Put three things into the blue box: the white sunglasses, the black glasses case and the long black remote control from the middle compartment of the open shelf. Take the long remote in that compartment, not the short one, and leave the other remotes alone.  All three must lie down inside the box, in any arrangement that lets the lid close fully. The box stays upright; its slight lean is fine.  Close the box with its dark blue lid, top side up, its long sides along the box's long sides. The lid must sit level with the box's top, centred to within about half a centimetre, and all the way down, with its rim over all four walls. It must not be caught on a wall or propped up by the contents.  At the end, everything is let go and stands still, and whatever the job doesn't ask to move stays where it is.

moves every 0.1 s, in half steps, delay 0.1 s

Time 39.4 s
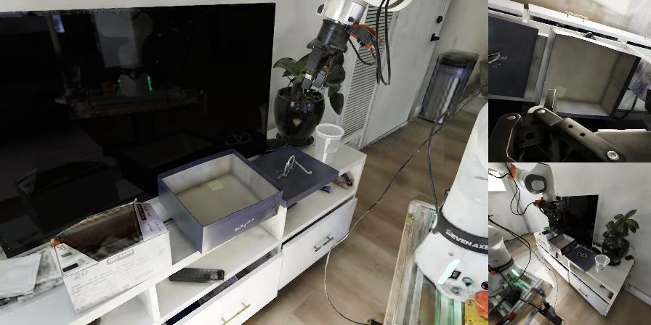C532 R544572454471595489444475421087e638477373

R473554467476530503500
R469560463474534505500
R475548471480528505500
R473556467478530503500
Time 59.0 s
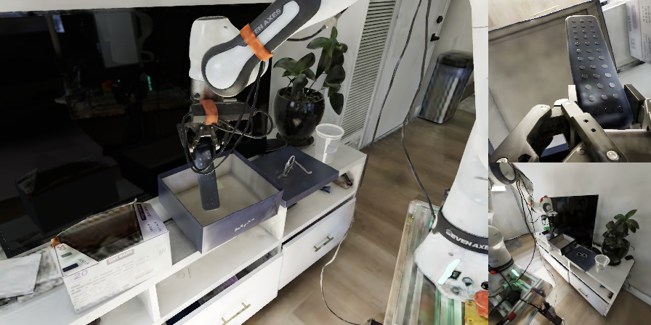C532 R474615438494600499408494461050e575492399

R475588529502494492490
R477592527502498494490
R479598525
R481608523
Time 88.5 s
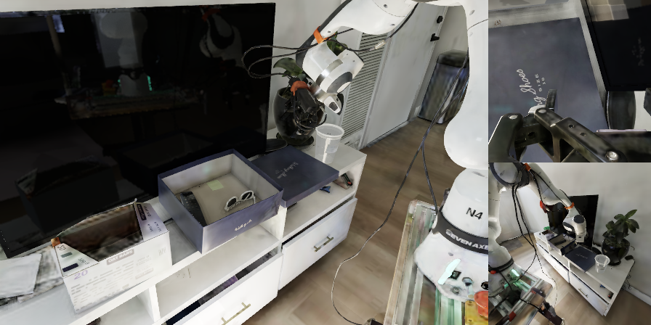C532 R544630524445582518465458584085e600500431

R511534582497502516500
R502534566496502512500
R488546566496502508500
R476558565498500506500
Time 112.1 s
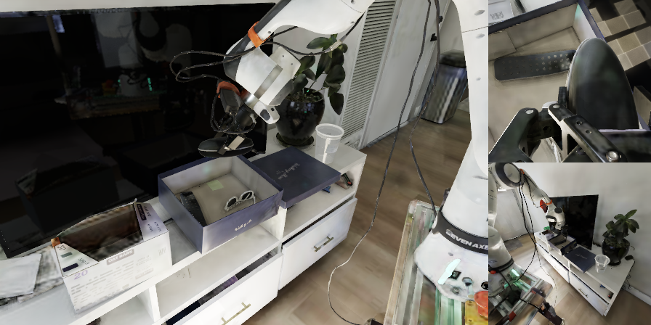C532 R481623471443582503477480595067e575497409

R479612523
R485622531504506500490
R489620536504506500490
R493618538504506502490
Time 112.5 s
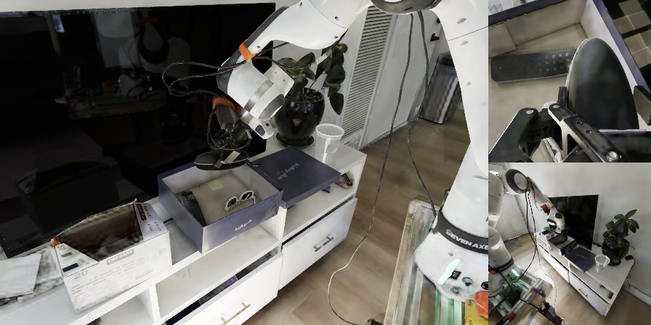C532 R479637471443582503476480595067e570504413

R497612540502506502490
R499606540502506502490e459582535
R499582536504506500490e465566523
R497574530504506500490
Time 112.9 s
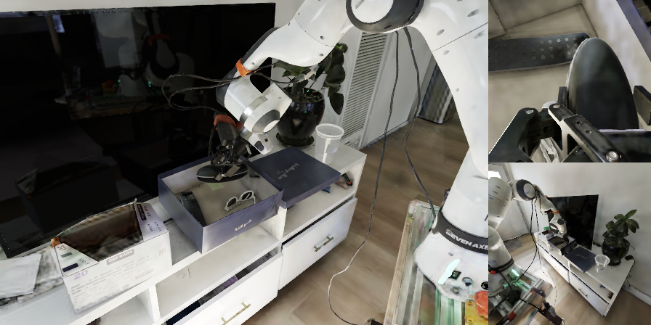C532 R480650474443582503477480595067e566512419

R497566526
R499560524
R501558524
R501556522
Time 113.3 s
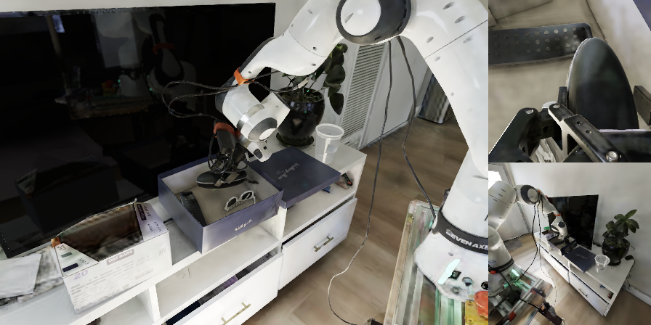C532 R479656475443582503477480595067e564518421

R503552522
R503544520
R505540518
R505540518
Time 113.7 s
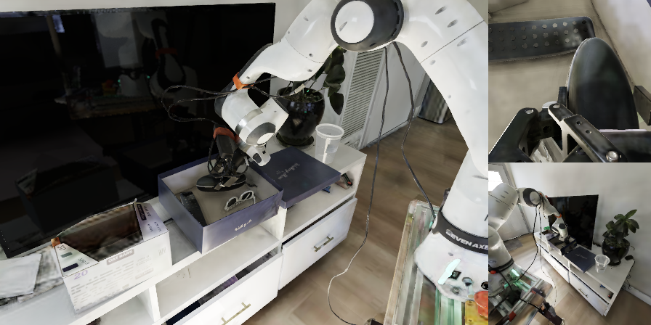C532 R479659476443582504477480595067e562521422

R505542518
R505544518
R507540516
R507536516
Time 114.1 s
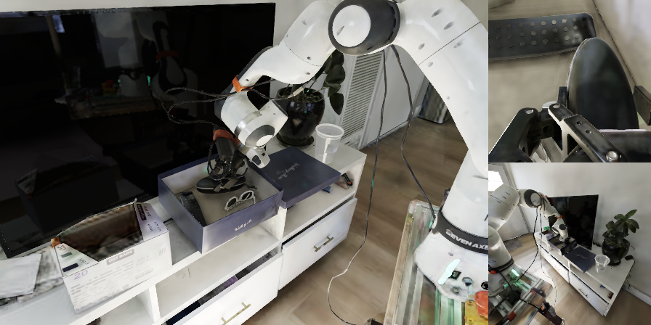C532 R479662476442582504477480595067e562522422

R507530516
R506526514
R506524514
R508524514
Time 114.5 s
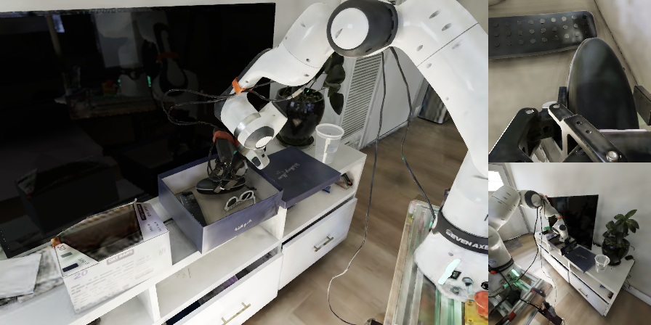C532 R478662476442582504477479595067e561524423

R508526514
R508526512
R508526512
R508526512
R508526512
R508526512
R508524512
R504516508
R500508504
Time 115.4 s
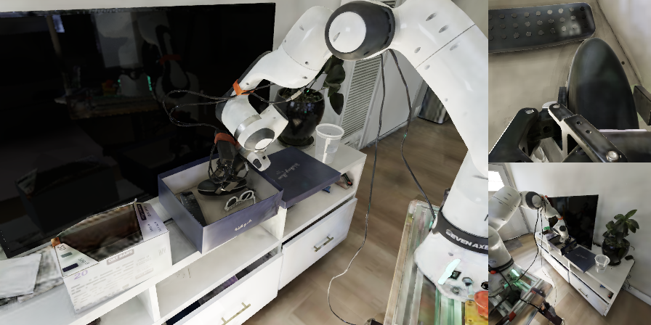C532 R480665478443582505479479595067e561525423

hold
hold
hold
hold
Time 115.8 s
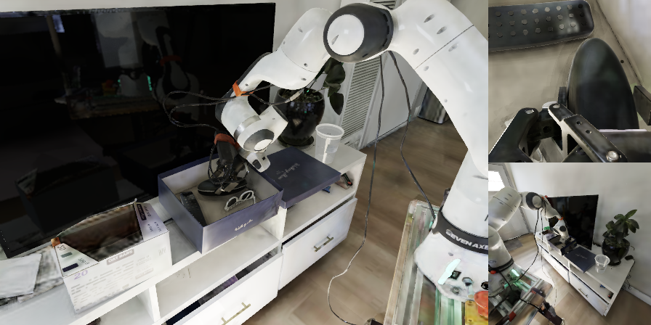C532 R480665478443582506479479595067e561526423

hold
hold
hold
hold
R500500498498500500520
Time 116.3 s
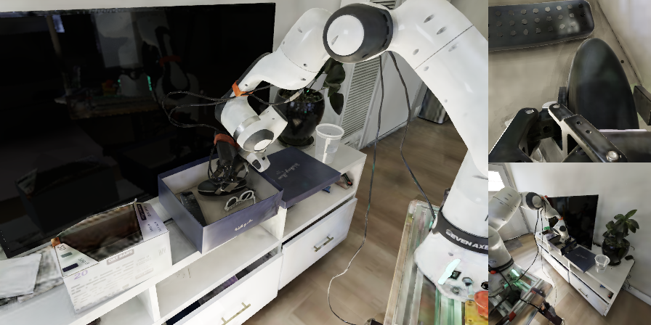C532 R479665478443582506479478595067e560526423

R500500498498500500520
R500500498498500500520
R500500498498500500513
hold
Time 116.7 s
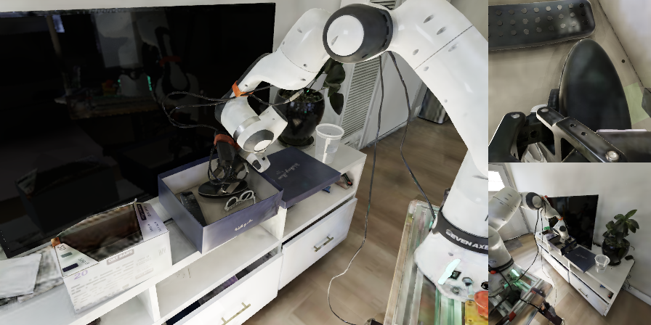C532 R480666478443582506479479595087e560526423

hold
hold
hold
hold
hold
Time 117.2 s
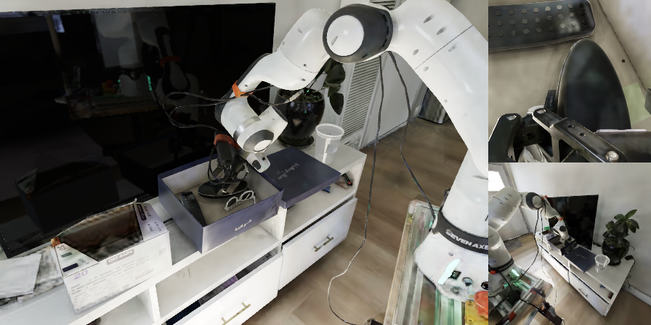C532 R480665478443582506479479596087e560526423

hold
hold
R502468496
R504438494
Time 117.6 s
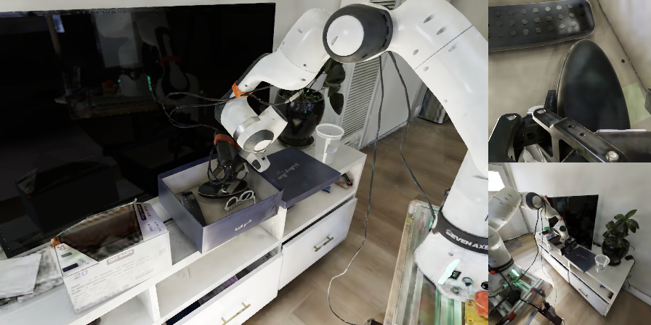C532 R479665478443582505479479596087e561524422

R508392490
R515354481
R527334475500498500500
R539328471500496500500
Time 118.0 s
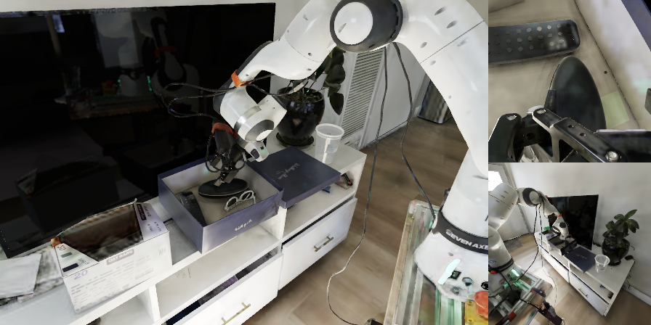C532 R477650480442581507479478595087e564516420

R565354482502490506483
R590380495506482512483
R610422508511478516485
R619452518513474518495
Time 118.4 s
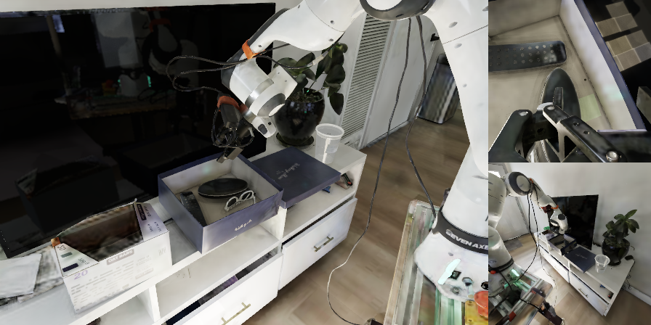C532 R484631481439579506475473593070e573503415

R615470522515474521500
R580478509513482518500
R574486499517484517500
R574490491523484519500
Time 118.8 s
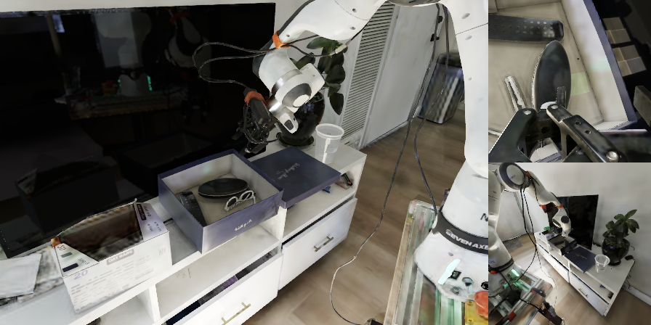C532 R499630486433574504468466589070e581498418

R584494489527482521500
R568490492521488515500
R574492493523490517500
R576494491525490519500
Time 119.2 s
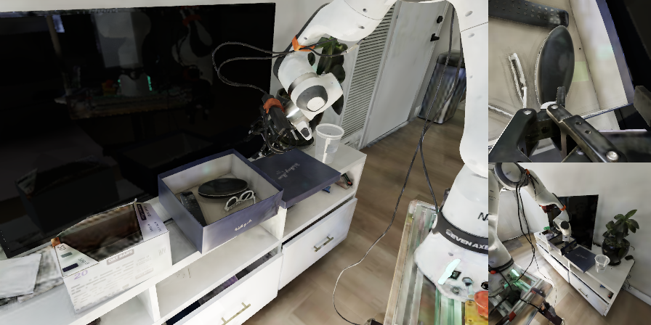C532 R510632486427568505465456582070e586497420

R588498487529488521500
R574496489525492517500
R578498491527492517500
R578496491529492519500
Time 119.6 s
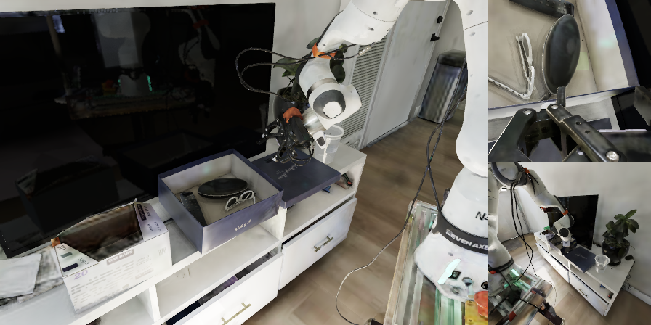C532 R521635485422562507464445575070e590496422

R588500491531490521500
R572498493527494515500
R576502497527494517500
R576508497529494517500
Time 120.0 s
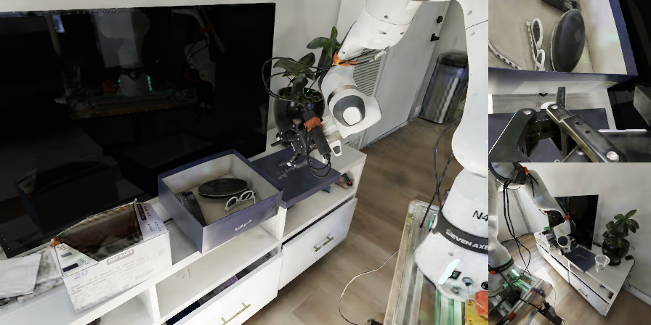C532 R532636484416554509465435567070e595497425

R584514497533492519500
R570516497527494515500
R574522499529494515500
R574526497531490515500
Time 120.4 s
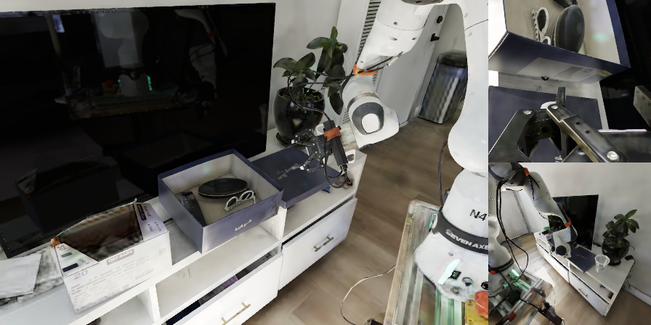C532 R544638484412545512469424558070e599499430

R584530495533488517500
R564524498524492513500
R564536500527494515500
R562544504531492515500
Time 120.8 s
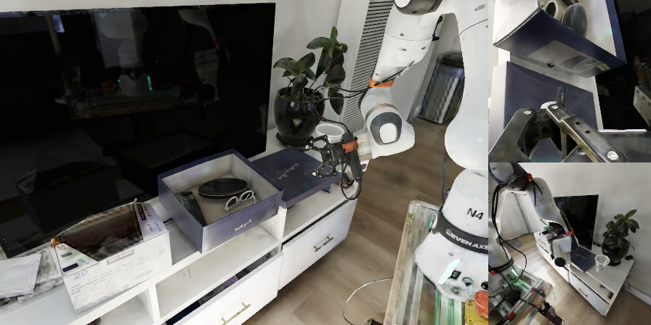C532 R554642482408537513473416548070e604505436

R562550506535490517500
R564568510537492519500
R562580512537494521500
R554584512537496521500
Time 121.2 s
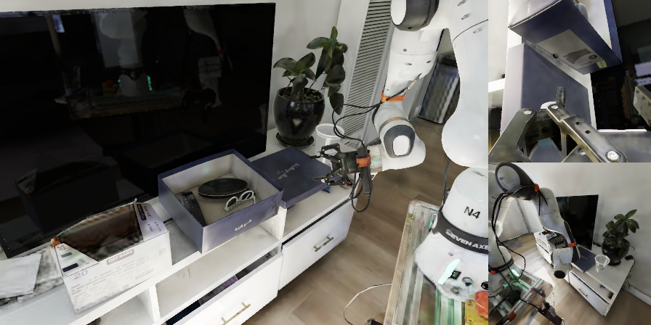C532 R563648482405527514479408534070e609516444

R548592512537496521500
R542596512537496521500
R536592513535496519500
R524572513529498515500
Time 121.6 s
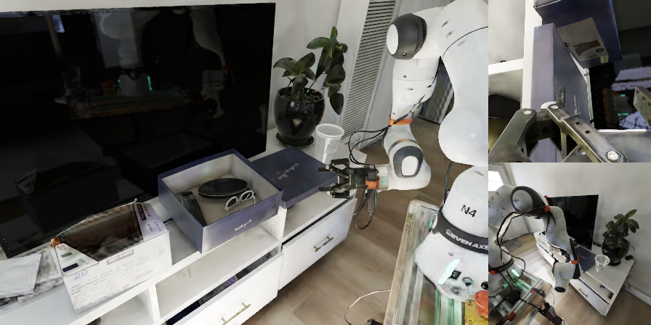C532 R571661482402515515488403521070e615532453

R520562513526498513500
R515550515526498513500
R513542516524498513500
R513538516522500511500
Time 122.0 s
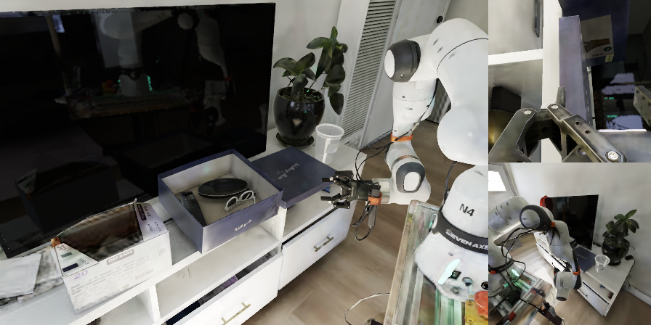C532 R574669482401509515493401513070e619545456

R512534514520502509500
R510528514518502509500
R508522512518502507500
R508520512518502507500
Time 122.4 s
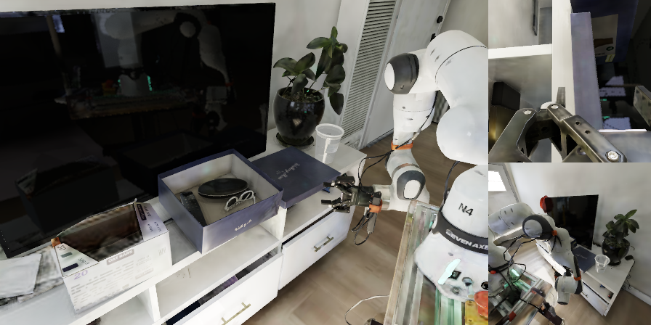C532 R576673482401505514497400508070e622553457

R506520512518502507500
R506518512516502507500
R504514510514504505500
R502508510512504506500
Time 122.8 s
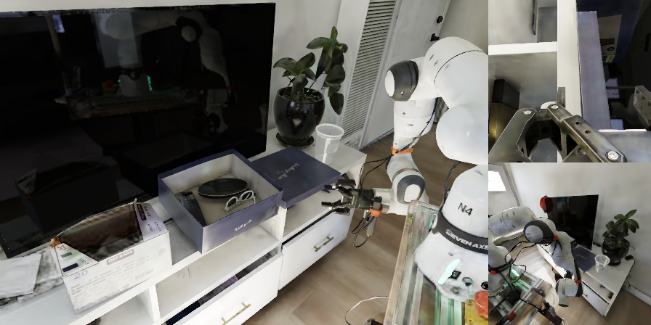C532 R577676482401502514498400505070e623557457

R502502510512504504500
R500500510512504504500
R500498510510504504500
R500498510510504504500
